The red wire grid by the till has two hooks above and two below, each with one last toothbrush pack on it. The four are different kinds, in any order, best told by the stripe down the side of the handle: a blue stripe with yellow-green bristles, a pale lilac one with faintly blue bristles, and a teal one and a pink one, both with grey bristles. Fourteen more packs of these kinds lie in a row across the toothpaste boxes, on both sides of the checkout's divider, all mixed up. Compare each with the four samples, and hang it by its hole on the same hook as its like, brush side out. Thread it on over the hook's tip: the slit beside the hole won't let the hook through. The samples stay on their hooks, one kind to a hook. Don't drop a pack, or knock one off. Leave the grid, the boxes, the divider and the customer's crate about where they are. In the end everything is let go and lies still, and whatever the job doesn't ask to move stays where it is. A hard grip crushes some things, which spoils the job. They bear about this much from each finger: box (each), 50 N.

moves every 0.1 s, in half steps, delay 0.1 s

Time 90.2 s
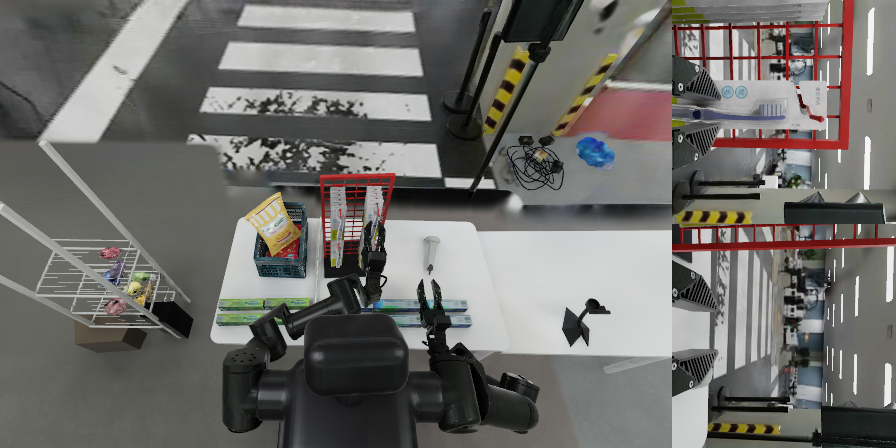C557 R594809384501500600600500499036e624755270 L539754414509497600600500491027e454767315

L502500460500500500506e484498501
L505502420e479510487
L504498392
L506504404
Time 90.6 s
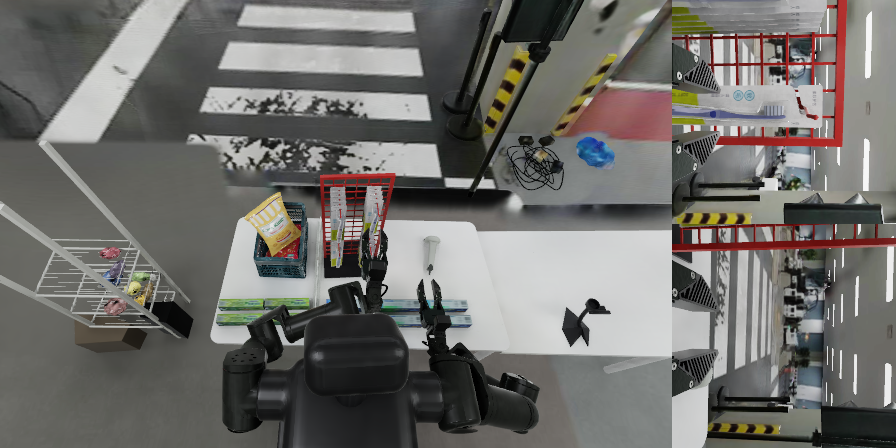C557 R594809384501500600600500499036e624755270 L539753403508496600600500492037e452768314

L502506434
L498502470
L501502488e501510482
Le503508486
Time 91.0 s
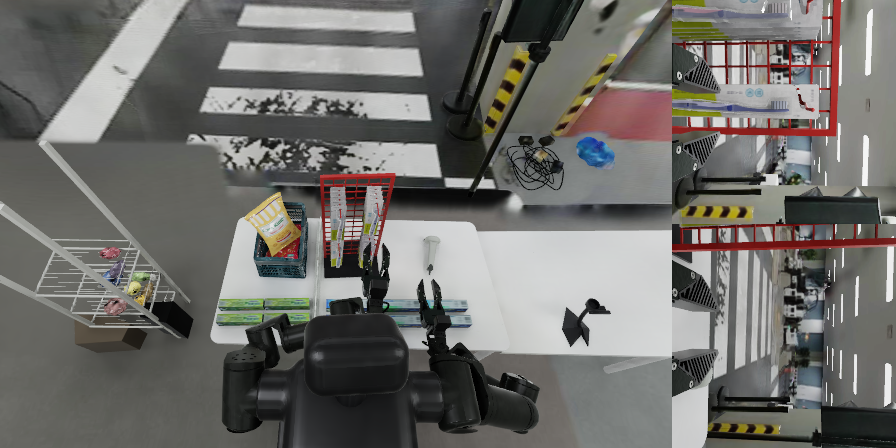C557 R594809384501500600600500499036e624755270 L539754392510496599600500490037e450770309

hold
hold
hold
hold
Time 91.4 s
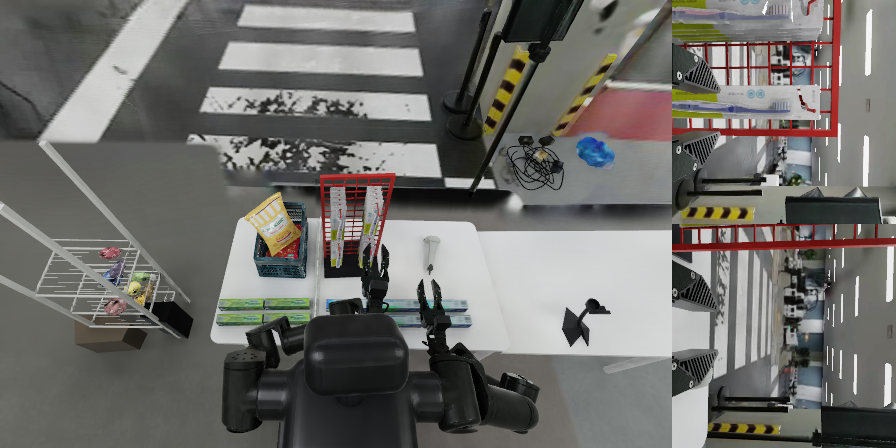C557 R594809384501500600600500499036e624755270 L539754392509497600600500491037e450771308

hold
hold
hold
hold
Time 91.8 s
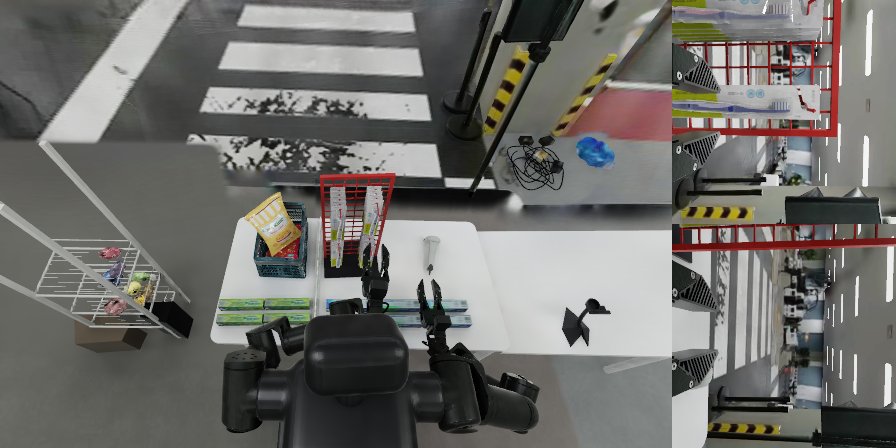C557 R594809384501500600600500499036e624755270 L539754392509497600600500491037e451771308

hold
hold
hold
hold
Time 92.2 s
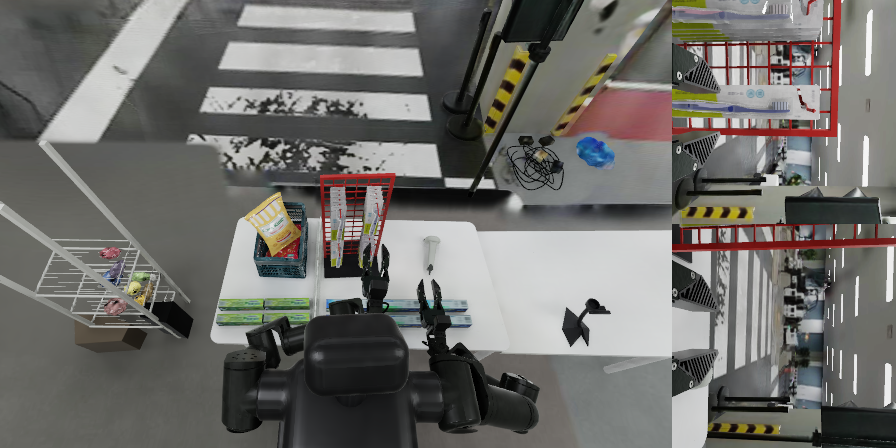C557 R594809384501500600600500499036e624755270 L539754392509497600600500491037e451771308

hold
hold
hold
hold
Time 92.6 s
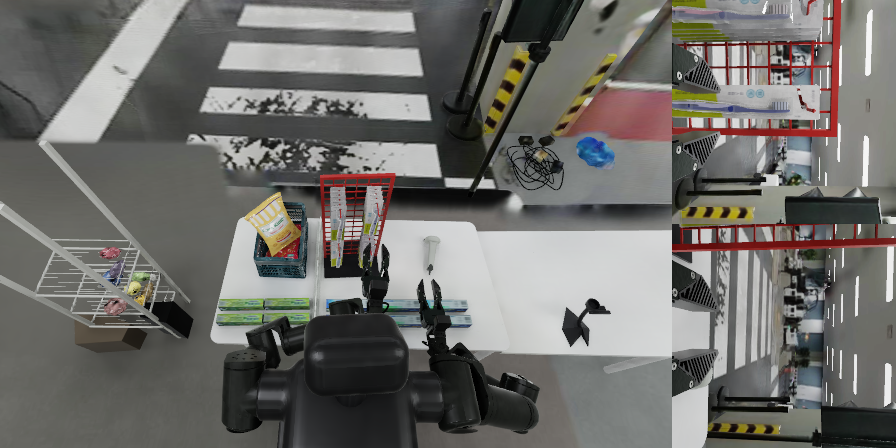C557 R594809384501500600600500499036e624755270 L539754392509497600600500491037e451771308

done
